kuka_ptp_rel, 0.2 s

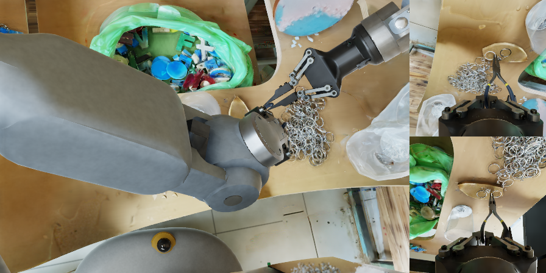R joints -131 -40 71 96 -128 -19 56, 361 -114 122, -29 65 -70, -90 -44 -3, 7. L joints 147 62 -89 -129 80 -12 38, 321 -133 117, 32 -63 -71, 90 44 1, 8. Camera 158 188 720, 23 -28 -93, -10 -96 26

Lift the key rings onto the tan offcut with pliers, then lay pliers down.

R: PTP_REL {A1 -0.71, A2 -2.31, A3 0.30, A4 -2.31, A5 2.65, A6 1.15, A7 2.51}
R: GRIP(0.0)
L: PTP_REL {A1 0.37, A2 2.25, A3 0.44, A4 -1.02, A5 0.89, A6 0.11, A7 4.92}
L: GRIP(0.0)
